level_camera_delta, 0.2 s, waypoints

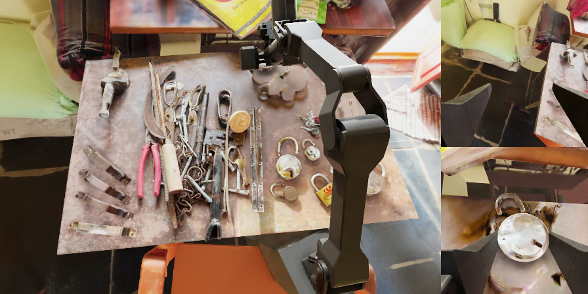R 149 552 493, -9 86 51, 99 1 15, 59. L -477 288 -26, -32 64 70, 91 0 42, 86. Camera 564, 1 94 34, 100 -1 0

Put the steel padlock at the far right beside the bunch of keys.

R503464494502501500459 L500500500500500500500
